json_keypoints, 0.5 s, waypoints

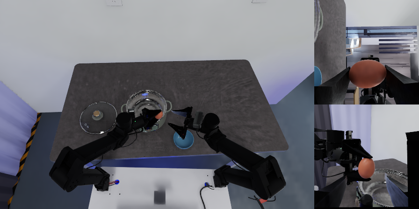R 259 -50 246, 34 94 0, 94 -34 0, 69. L 283 13 239, 42 -91 -2, 3 -1 100, 57. Camera -122 46 986, 53 -3 -85, -3 -100 2
{"right": {"points": [218.5, -162.6, 245.9, 217.1, -34.7, 246.3, 300.6, -64.5, 246.1]}, "left": {"points": [232.1, 122.0, 242.0, 283.5, 12.7, 277.9, 281.5, 13.6, 201.1]}}

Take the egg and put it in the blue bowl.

{"right": {"points": [240.8, -96.0, 241.0, 239.9, 31.7, 241.2, 322.4, 2.2, 240.9]}, "left": {"points": [232.0, 122.1, 244.8, 282.1, 12.7, 278.7, 281.5, 13.3, 208.1]}}
